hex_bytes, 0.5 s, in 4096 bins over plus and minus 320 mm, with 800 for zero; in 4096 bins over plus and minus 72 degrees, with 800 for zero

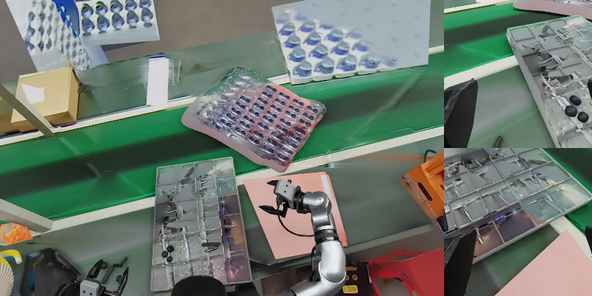R 131 932 291, -80 52 30, 36 1 93, 80. L -337 939 75, 25 27 93, 97 -4 -25, 80. Camera 1138, -1 90 45, 100 1 0

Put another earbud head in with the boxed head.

7FE802801800800800007800800800800800800000
